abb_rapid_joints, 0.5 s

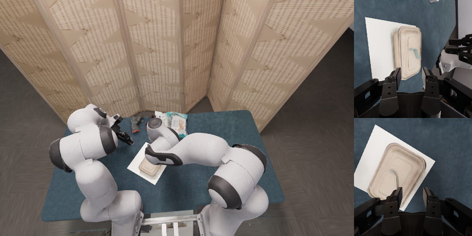R joints 72 -6 -28 -142 -4 137 0, 330 76 181, 0 0 -100, 4 -100 0, 36. L joints 10 13 13 -127 -33 93 21, 394 272 172, -36 -71 -61, -27 -55 79, 36. Camera -128 -32 1223, 57 1 -82, 2 -100 1
T_ROB_R: MoveAbsJ [72.0,-5.8,-27.6,-142.4,-3.9,137.5,-0.1], vmax, fine, tool0;
T_ROB_R: g_MoveTo 36.1;
T_ROB_L: MoveAbsJ [9.7,13.2,12.8,-126.5,-33.4,93.5,20.9], vmax, fine, tool0;
T_ROB_L: g_MoveTo 36.2;

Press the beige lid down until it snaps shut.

Stop;
